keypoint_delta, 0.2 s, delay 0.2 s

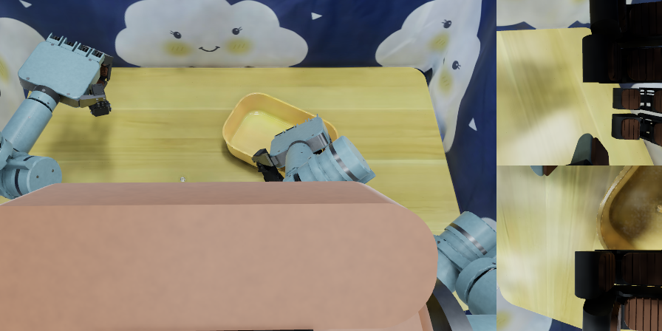R 123 784 359, 37 75 -55, -44 -38 -81, 141, tips -77 -43 123, -123 -200 96, -99 -215 89, -14 -81 61, 5 -92 51. L -292 679 497, -15 99 2, -10 -4 99, 21, tips -72 82 101, -70 109 105, -48 122 106, -12 82 60, 8 91 52. Camera 846, 1 90 44, 100 -1 0

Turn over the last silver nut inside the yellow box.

R496499505502503505498501497t500500500i500500500m500500501r500500500l500500501 L500500500499500505500500496t500500500i500499500m500500500r500500501l500500500
